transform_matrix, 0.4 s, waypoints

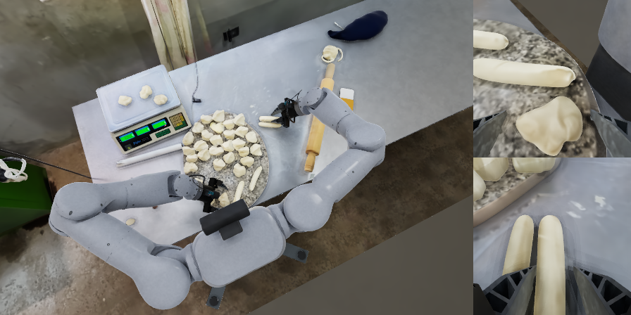R 419 -379 16, 33 56 -76, 86 -51 0, 34. L 159 -6 33, -38 -55 -75, -82 57 0, 81. Camera 42 -20 1044, 25 -11 -96, -42 -91 -1
right matrix: 0.383 0.862 0.332 0.419 0.657 -0.507 0.557 -0.379 0.649 0.005 -0.761 0.016; gripper: 0.034
left matrix: -0.427 -0.823 -0.376 0.159 -0.613 0.569 -0.548 -0.006 0.665 -0.003 -0.747 0.033; gripper: 0.081

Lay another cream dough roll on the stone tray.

right matrix: 0.388 0.862 0.325 0.418 0.658 -0.506 0.558 -0.379 0.645 -0.003 -0.764 0.015; gripper: 0.014
left matrix: -0.416 -0.828 -0.377 0.159 -0.617 0.561 -0.551 -0.006 0.668 0.003 -0.744 0.033; gripper: 0.045
